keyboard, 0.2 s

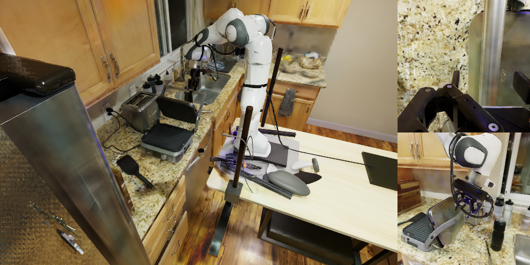R -43 690 1267, -13 94 -31, -37 -34 -87, 65. Camera 964, 0 64 77, 100 0 0

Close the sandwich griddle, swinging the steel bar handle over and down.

> f1 x4
